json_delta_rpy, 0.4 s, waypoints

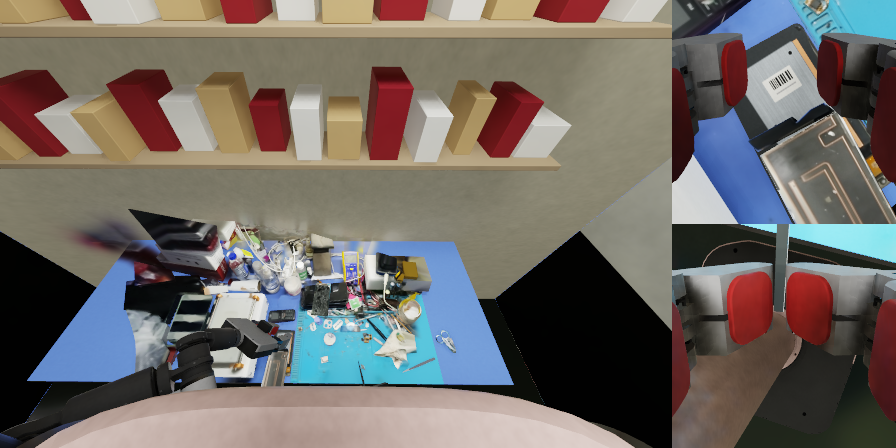R 155 -98 49, 18 24 -96, 23 -95 -19, 7. L 343 208 60, 30 -26 -92, -56 -83 6, 47. Base. Camera 79 0 992, 66 0 -75, 0 -100 0

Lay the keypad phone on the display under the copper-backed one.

{"right": {"position": {"x": -0.3, "y": -1.0, "z": -0.3}, "rotation": {"roll": -0.1, "pitch": 0.0, "yaw": 0.0}, "grip": 0.06}, "left": {"position": {"x": 36.4, "y": 7.1, "z": 1.4}, "rotation": {"roll": 4.3, "pitch": 1.8, "yaw": -24.0}, "grip": 0.68}}
